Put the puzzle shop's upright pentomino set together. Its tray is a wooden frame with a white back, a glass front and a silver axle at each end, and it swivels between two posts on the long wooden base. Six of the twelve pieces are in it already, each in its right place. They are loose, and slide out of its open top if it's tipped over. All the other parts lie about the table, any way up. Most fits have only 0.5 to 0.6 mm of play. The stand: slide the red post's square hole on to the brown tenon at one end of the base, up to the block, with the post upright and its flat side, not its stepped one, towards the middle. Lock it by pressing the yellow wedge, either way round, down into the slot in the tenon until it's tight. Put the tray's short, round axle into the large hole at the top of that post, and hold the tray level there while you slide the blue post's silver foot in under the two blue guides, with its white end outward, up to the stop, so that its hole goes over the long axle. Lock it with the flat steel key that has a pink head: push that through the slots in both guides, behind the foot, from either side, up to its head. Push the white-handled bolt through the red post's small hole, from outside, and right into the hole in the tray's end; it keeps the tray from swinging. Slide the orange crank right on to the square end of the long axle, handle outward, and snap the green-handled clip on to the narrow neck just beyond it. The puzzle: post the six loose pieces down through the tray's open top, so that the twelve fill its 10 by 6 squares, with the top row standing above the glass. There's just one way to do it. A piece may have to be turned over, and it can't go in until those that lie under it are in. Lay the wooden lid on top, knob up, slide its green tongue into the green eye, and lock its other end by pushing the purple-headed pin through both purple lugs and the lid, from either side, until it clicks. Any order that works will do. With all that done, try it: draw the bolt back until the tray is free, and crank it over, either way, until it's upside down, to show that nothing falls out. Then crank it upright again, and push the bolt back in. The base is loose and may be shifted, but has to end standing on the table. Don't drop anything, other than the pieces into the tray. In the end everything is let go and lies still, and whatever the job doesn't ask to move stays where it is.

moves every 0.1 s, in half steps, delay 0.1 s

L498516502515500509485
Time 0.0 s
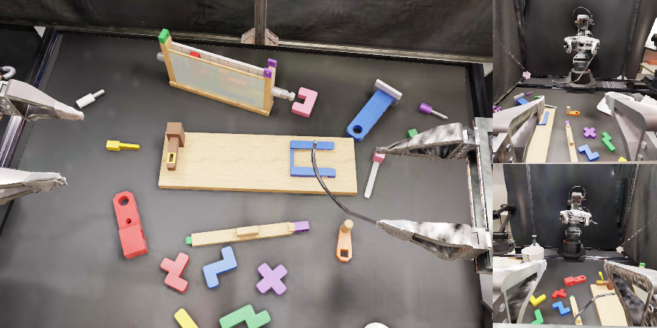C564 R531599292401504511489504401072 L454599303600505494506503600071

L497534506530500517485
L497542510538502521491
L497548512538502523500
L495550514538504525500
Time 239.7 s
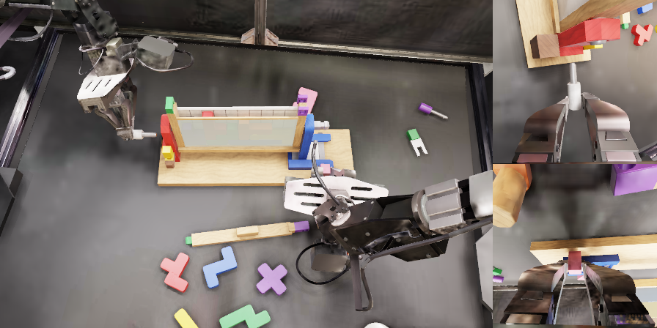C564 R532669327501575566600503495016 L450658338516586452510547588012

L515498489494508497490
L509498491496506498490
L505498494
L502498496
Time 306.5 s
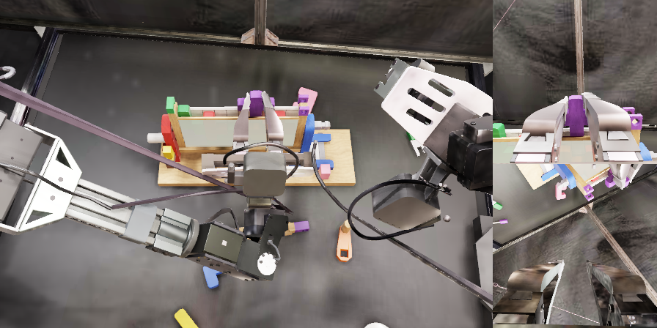C564 R542602325483560578586547482027 L502626338498482598400496497014

L500516500
L500514500
L500512500
L500514500
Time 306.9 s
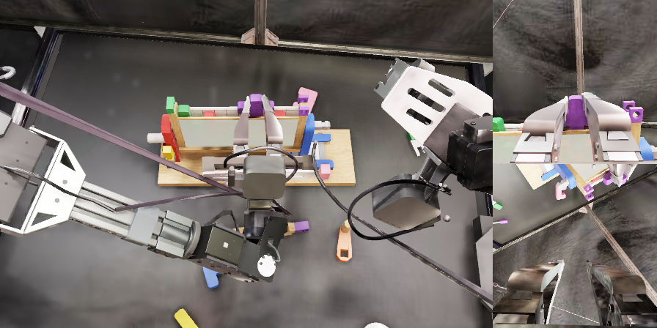C564 R542602325483560578586547482027 L502628338498482598400496498014

L502514500
L502512498
L502514500
L500512500
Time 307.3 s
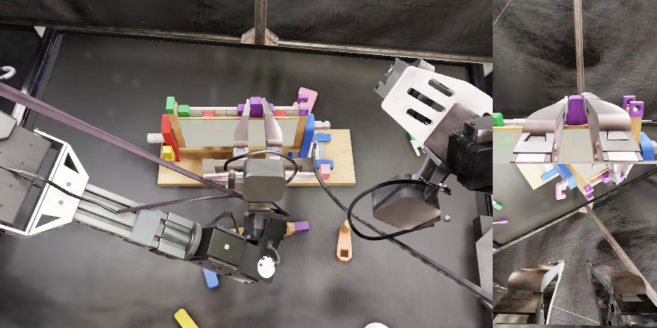C564 R542602325483560578586547482027 L502630338498481598400496498014

L502518498
L500524500
L500524500
L500522502
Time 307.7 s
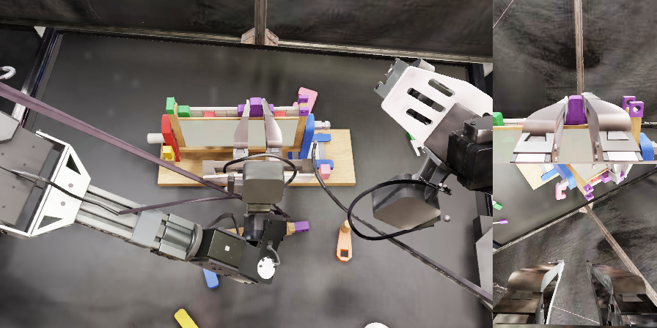C564 R542602325483560578586547482027 L502630337498479598400497498014

L500500500500500500490
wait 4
L500504500
L500496500
L502490498500502500490
L502494498
L502496498
L502494500
L502494498
L502494498
L502492498
L500492498
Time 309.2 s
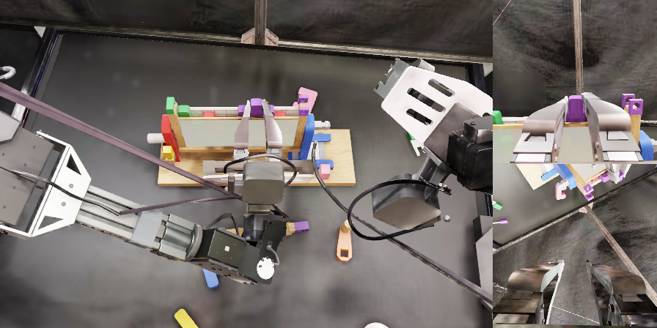C564 R542602325483560578586547482027 L502631337499480598400496498014

L500492498
L502492498
L502490498
L502492498
L500494498
L500492498
L500494498
L500496498
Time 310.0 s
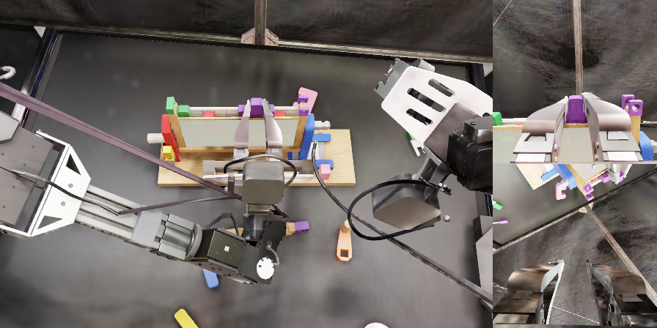C564 R542602325483560578586547482027 L502630337499479598400496498014

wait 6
L500502500
L500504500
L500508502502500500490
L500510502
L502514500
L502522502
L502520502
L500526502
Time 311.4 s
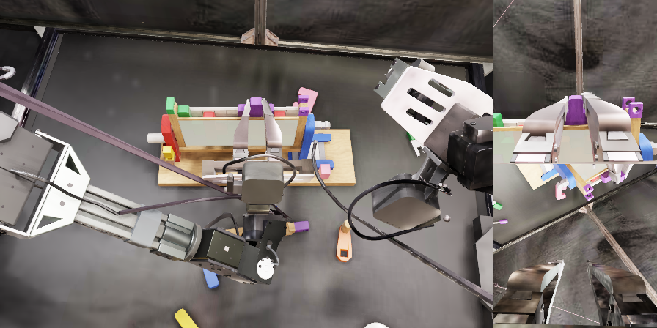C564 R542602325483560578586547482027 L502630337499479598400497498014

L500534502
L500532502
L502530504
L502528504
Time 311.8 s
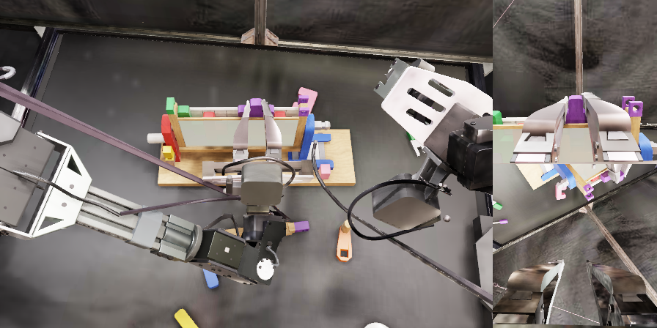C564 R542602325483560578586547482027 L502630337499478598400498499014

L500530504
L500528504
L500528504
L500524502
L500522504
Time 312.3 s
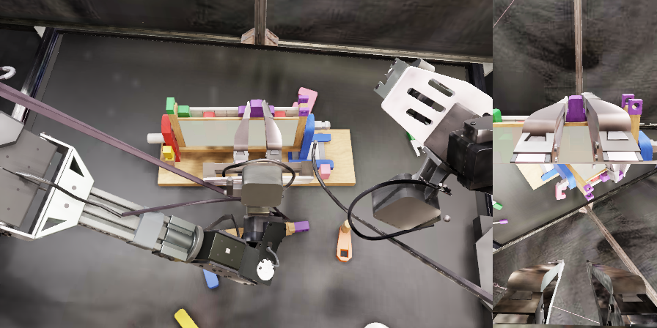C564 R542602325483560578586547482027 L502631337499478597400498499014

L500520502
L498518504
L498518504
L498516502
L498516502
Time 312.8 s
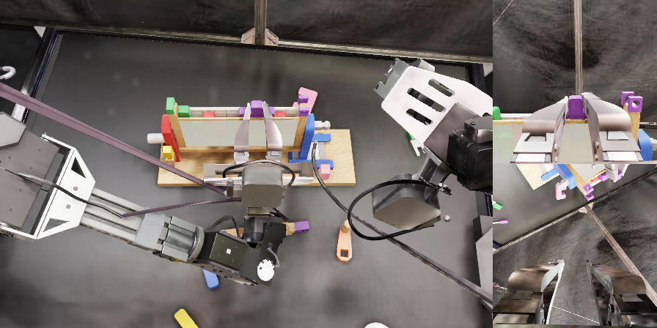C564 R542602325483560578586547482027 L502632337499478597400498499014

L500514502
L498514502
L498512502
L498510502
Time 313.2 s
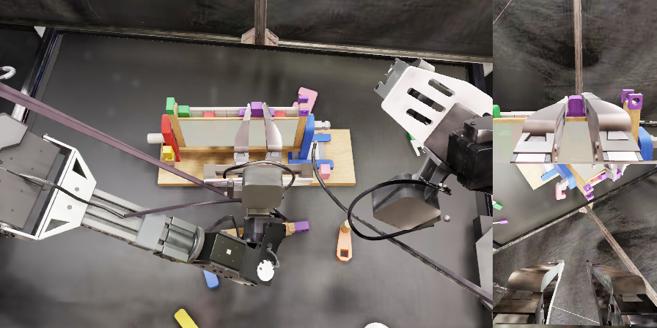C564 R542602325483560578586547482027 L502633337499478598400497499014

L500504502
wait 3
L500496500
L502488498500500498490
L500482500
L500478498
L500480498
L500482498
L500482498
L500482498
L500482500
L500482498
L500484498
L500484498
L500482498
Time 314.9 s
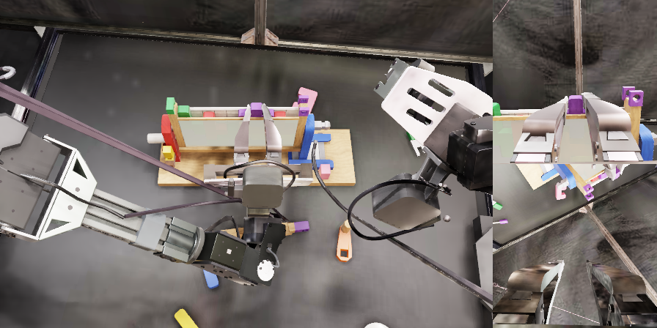C564 R542602325483560578586547482027 L502633337499479598400497498014

L500488498
L502492498
L500496498
hold
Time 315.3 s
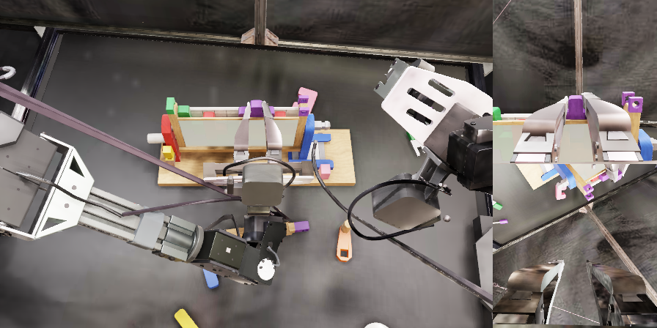C564 R542602325483560578586547482027 L502631337499479598400498499014

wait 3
L500504500498500500490
L500506500
L500508500
L500510500
L500514500
L500518502498502502490
L500520502
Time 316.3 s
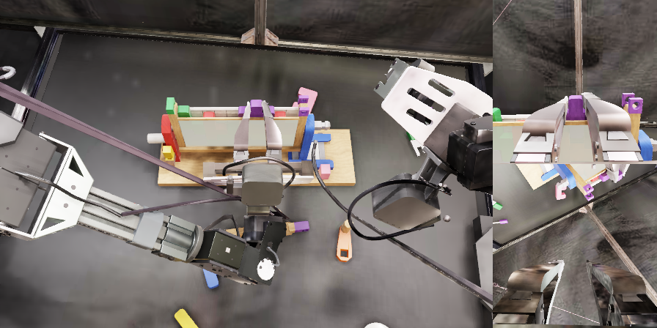C564 R542602325483560578586547482027 L502631337499479598400498499014

L500524502
L500522500
L500520500
L500518502
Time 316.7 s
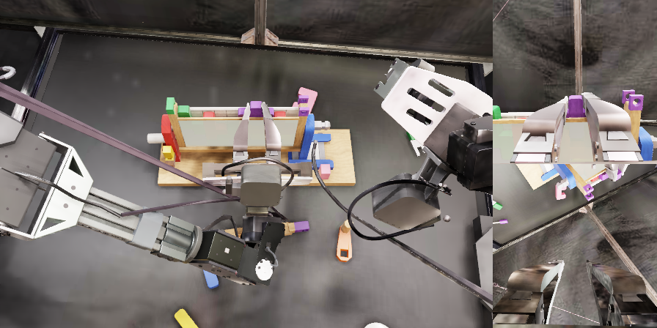C564 R542602325483560578586547482027 L502632337500479598400498499014

L500518500
L502518500
L502518500
L502516500
L500510500
L500506502
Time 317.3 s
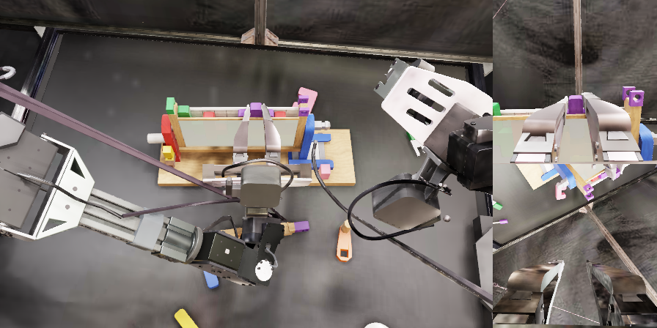C564 R542602325483560578586547482027 L502633337500480598400498499014

L500508502
L500508502
L500506502
L500506500
L500504502498500500514
L500502500498500500514
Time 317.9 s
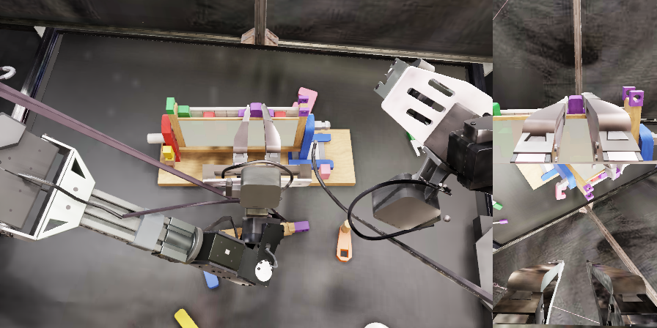C564 R542602325483560578586547482027 L502633337500479598400498500015

L500500500498500500511
L496500504
L497500510
L499498508
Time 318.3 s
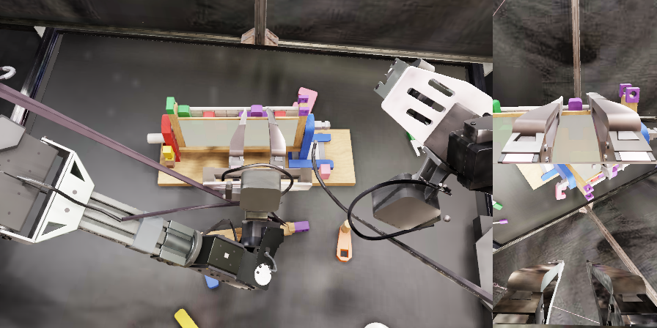C564 R542602325483560578586547482027 L502634336501480598400497501026

L497498492
L496498478
L497498468
L501494468
L502490474
L500492480
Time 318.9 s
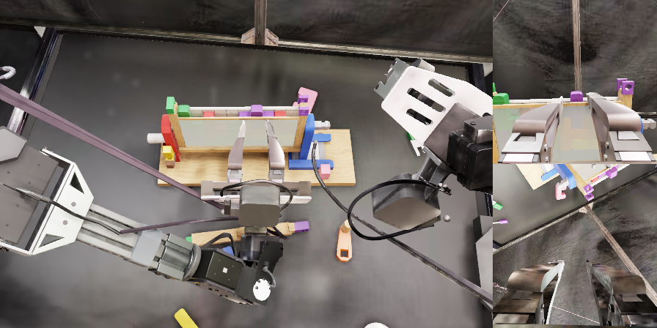C564 R542602325483560578586547482027 L502635331501480598400497500026

L501490484
L501490484
L501492484
L501492486
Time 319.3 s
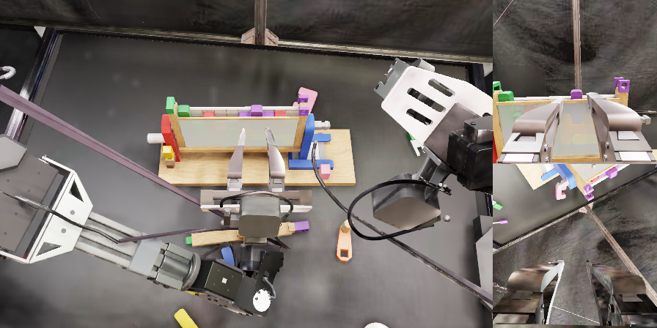C564 R542602325483560578586547482027 L502635328501480598400497500026

L501490492
L502490496
L500490502
L500492502
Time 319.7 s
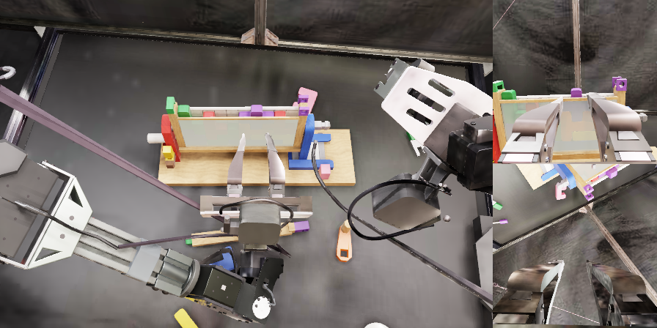C564 R542602325483560578586547482027 L502634326501480598400497500026

L502492502
L502490502
L500494502
L500494504
L500494500
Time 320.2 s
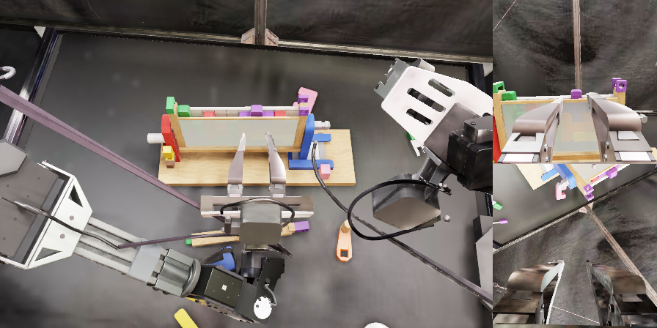C564 R542602325483560578586547482027 L502634326500480598400497500026

L500496502
L500496500
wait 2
L492506479488508503513
L482514457475516510513
L474520434465524513508
L469524418463526513500
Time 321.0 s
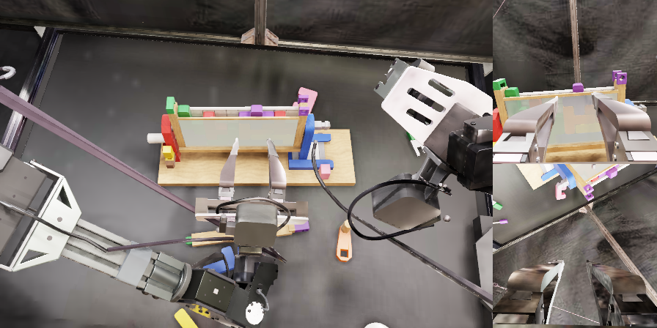C564 R542602325483560578586547482027 L500636323505489599400493505038

L475516446475516508500
L473518448477514510500
L469524446473516512500
L474518456477514508500
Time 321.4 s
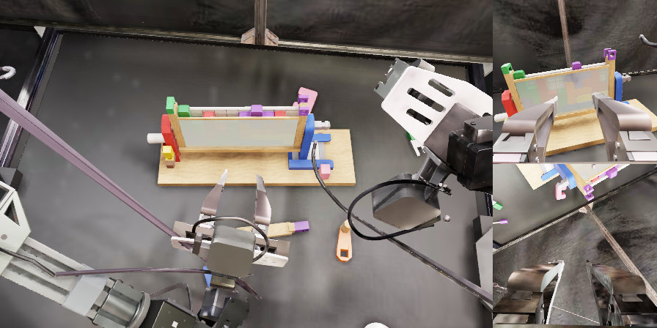C564 R542602325483560578586547482027 L496640311517509598402488519039

L473520442477516510500
L469526439473516512500
L472520452477514512500
L471522446475516512500
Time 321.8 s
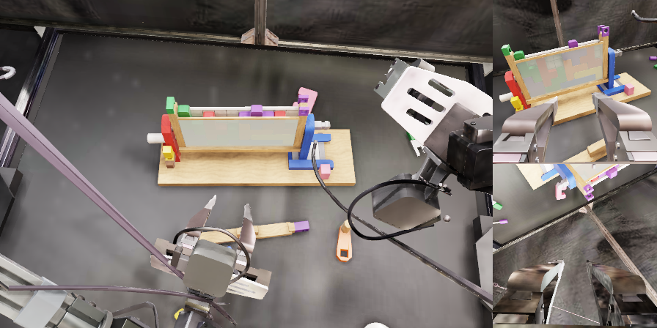C564 R542602325483560578586547482027 L492643301526525593405487530039

L467526441473518514500
L472522450477514512500
L469524444477516512500
L467526439473516514500
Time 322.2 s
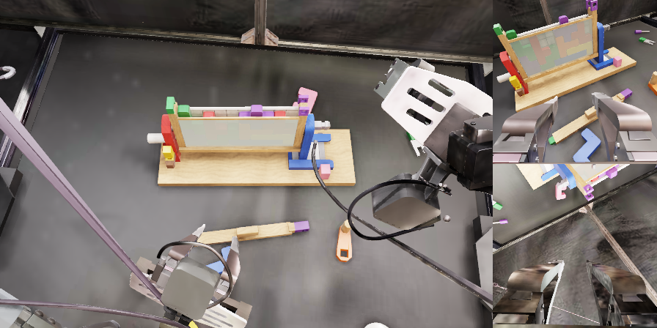C564 R542602325483560578586547482027 L489646292532538587409486539039

L470522452479514512500
L469522444477516512500
L465528439473518514500
L472524450477514512500
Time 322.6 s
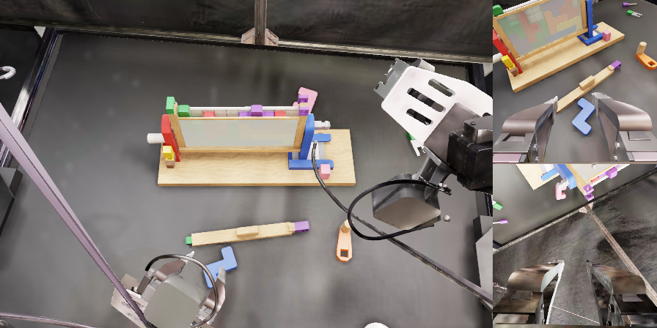C564 R542602325483560578586547482027 L485650283536553577414486550039

L467526445477514512500
L465528441473516514500
L470524452479514512500
L469524444477516512500
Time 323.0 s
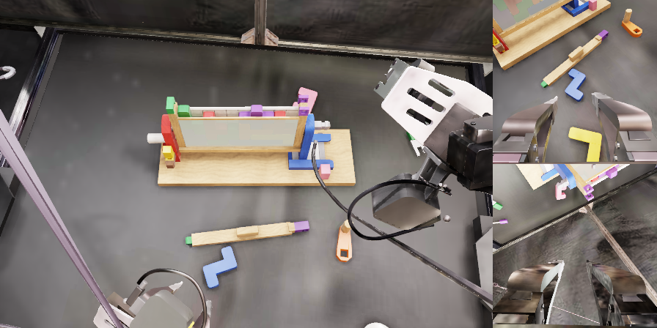C564 R542602325483560578586547482027 L481653272539566564420489559039

L465528439473518514500
L470524454479514510500
L470520456479514510500
L472520458479514512500
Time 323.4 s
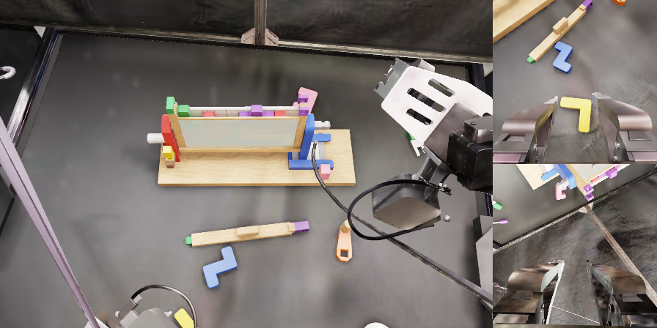C564 R542602325483560578586547482027 L477656263540577550427494568039

L472518456477514512500
L480516474485508507500
L487522489490504505500
L494530499494504505500
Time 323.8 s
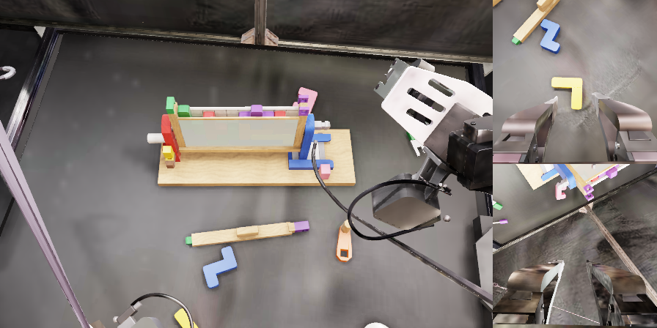C564 R542602325483560578586547482027 L474658256540583538431499573039

L498532502496504504500
L497534506499502506500
L497534510499502506500
L497536512499502506500
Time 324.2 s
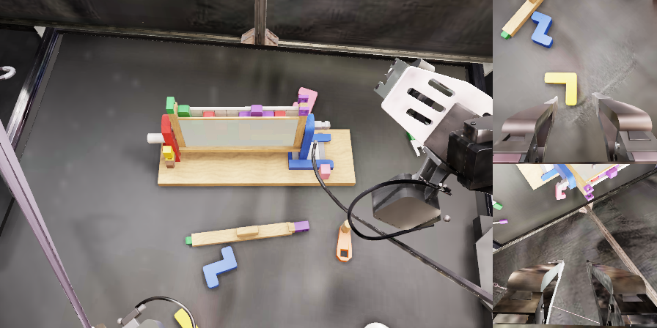C564 R542602325483560578586547482027 L474660254541585534434502575039

L497536512499500506500
L495538512501500506500
L493532513503500506500
L493526513503500506500
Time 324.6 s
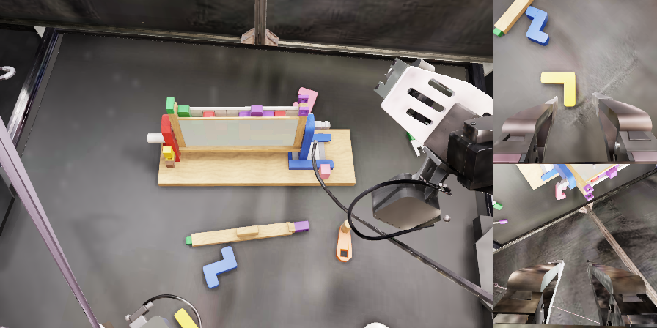C564 R542602325483560578586547482027 L475663254540586531435503576039

L493522513503500506500
L493522513503498506500
L491522513503498506500
L491522513503498506500
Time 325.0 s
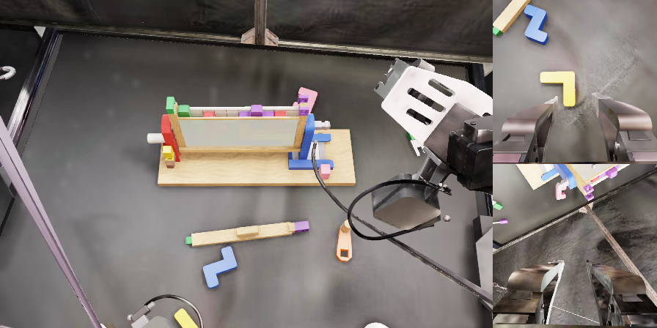C564 R542602325483560578586547482027 L475664255540586531435502576039

L495516510
L497510506
L498506502
hold
